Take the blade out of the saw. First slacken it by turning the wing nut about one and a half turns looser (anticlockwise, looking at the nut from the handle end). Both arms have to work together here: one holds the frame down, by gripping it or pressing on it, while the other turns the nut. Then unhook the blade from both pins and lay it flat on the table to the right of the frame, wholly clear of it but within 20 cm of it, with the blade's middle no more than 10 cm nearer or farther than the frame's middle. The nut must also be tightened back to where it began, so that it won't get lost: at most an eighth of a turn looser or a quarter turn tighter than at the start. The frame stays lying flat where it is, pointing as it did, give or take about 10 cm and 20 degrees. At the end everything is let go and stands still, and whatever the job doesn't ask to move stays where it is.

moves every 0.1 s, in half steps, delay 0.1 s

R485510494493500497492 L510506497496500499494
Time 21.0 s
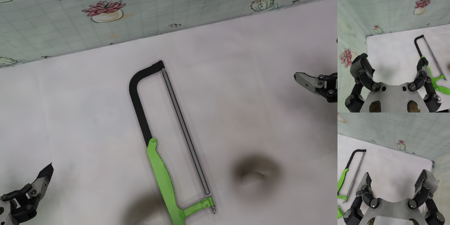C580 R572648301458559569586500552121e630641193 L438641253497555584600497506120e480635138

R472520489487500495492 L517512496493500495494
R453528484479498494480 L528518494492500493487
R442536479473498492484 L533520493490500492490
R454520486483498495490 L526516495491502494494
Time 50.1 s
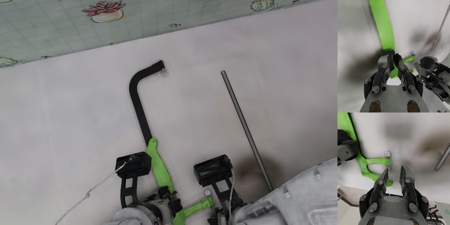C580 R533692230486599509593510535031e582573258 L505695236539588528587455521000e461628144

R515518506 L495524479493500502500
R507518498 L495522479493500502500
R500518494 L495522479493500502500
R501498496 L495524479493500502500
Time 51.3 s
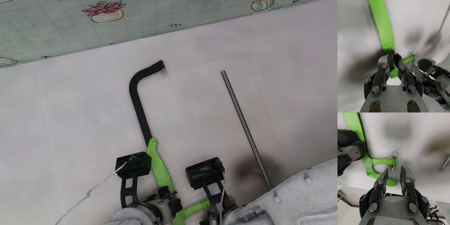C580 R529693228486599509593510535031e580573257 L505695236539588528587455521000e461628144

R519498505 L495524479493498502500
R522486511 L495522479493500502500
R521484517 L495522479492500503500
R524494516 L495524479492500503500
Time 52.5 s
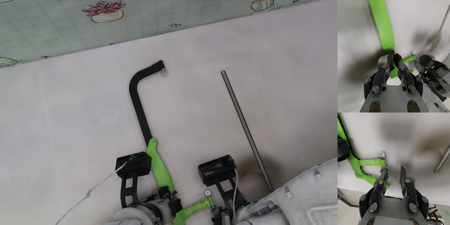C580 R536695229487599509593509535032e582574258 L505695236539588528587455521000e461628144

R478466500 L495524479492500503500
R468480494 L494524478492500503500
R463496490 L494522478493500502500
R475522492 L495522479493500502500
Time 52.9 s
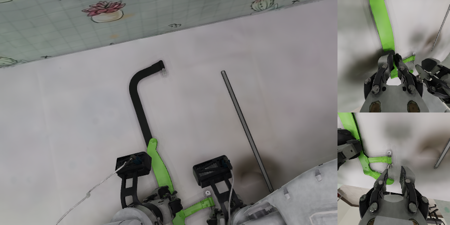C580 R532690229487599509593509534032e581572258 L505695236539588528587455521000e461628144

R487540495 L495524479493500502500
R508522501 L494524478493498502500
R519498505 L494522478493498502500
R521486512 L494522478492500503500
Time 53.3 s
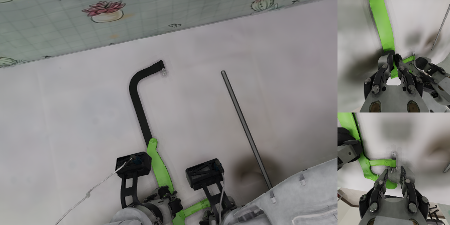C580 R530694228487599509593510535032e579575257 L505695236539588528587455521000e461628144

R522484515 L495524479492500503500
R523494513 L495524479492500503500
R525506514 L494522478493498502500
R522514511 L494522478493498502500
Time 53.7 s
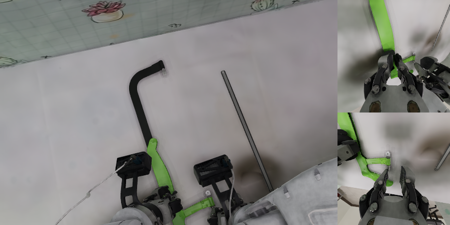C580 R533692230486599509593510535032e582573258 L505695236539588528587455521000e461628144

R517518507 L494524478493500502500
R509520499 L494524478492500503500
R500518494 L494524478492498503500
R501498496 L494522478492498503500
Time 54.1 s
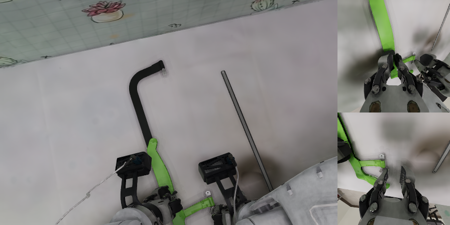C580 R535695230487599509593510534032e583574259 L505695236539588528587455521000e461628144

R508480501 L494522478492500503500
R496468500 L495524479493500502500
R479466498 L495524479493500502500
R466480493 L494522478493500502500
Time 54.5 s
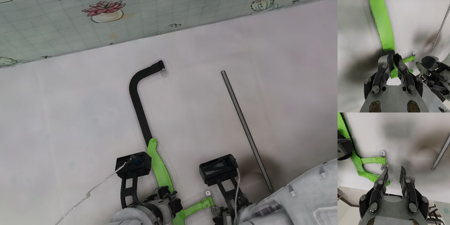C580 R535692230487599509593509534032e583573259 L505695236539588528587455521000e461628144

R463496490 L494522478493500502500
R474520494 L495524479493500502500
R487538495 L495524479492498503500
R499530497 L494522478492498503500
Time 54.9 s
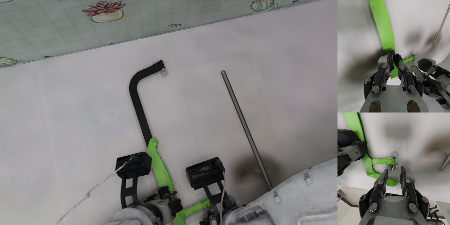C580 R529692228486599509593510535032e579573257 L505695236539588528587455521000e461628144

R512506503 L494522478493500502500
R518490509 L495524479493500502500
R522488511 L495524479493500502500
R521490512 L494522478493500502500
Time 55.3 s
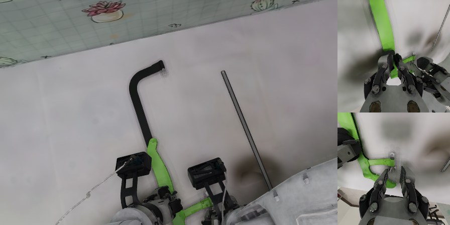C580 R531694228487599509593510535032e580575257 L505695236539588528587455521000e461628144

R509490506 L494522478493498502500
R499486502 L495524479492498503500
R492482499 L495524479492500503500
R488478497 L494522478493500502500
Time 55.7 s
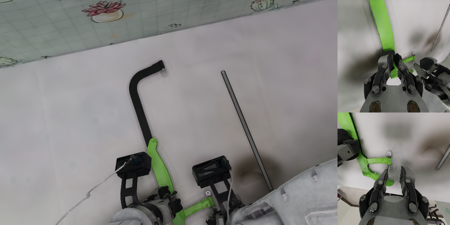C580 R532691229487599509593509534032e581572258 L505695236539588528587455521000e461628144

R494486500 L494522478493500502500
R497494501 L495524479493500502500
L495524479493498502500
L494522478493498502500
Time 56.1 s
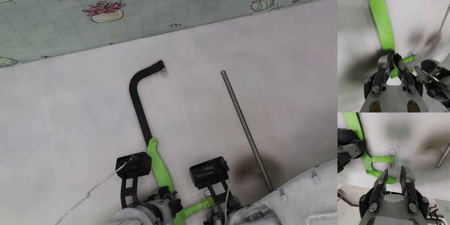C580 R531689228486599509593510534032e581571258 L505695236539588528587455521000e461628144

L494522478493500502500
L495524479492500503500
L495524479492500503500
L494522478492500503500
L494522478493498502500
L495524479493498502500
R500488500 L496518483493500502500
R500476500 L498512489492500503500
R499462504500500500508 L498504493492498503500
R499452508500500500508 L501496498
R498450527499500502517 L500474500497500501514
